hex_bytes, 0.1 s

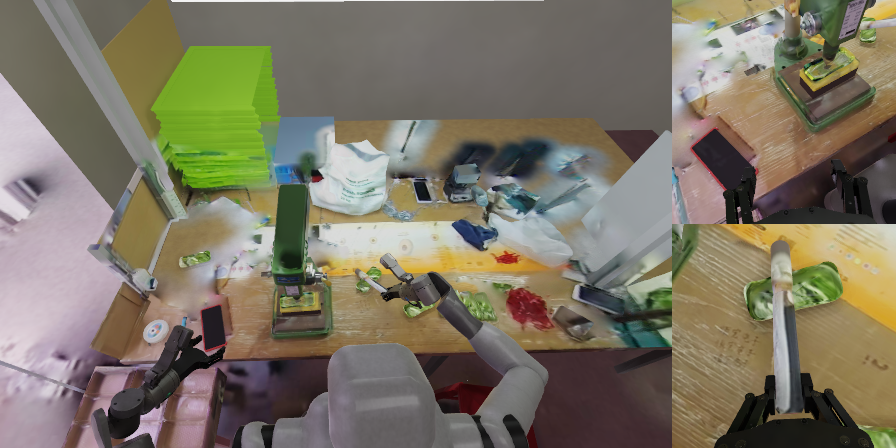R 191 1079 541, -30 86 40, 80 0 60, 23. L -349 913 296, 32 59 74, 92 -1 -39, 72. Camera 1173, 0 78 62, 100 0 0

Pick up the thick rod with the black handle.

7437C37928107DD7DCFFF800800800800800800000
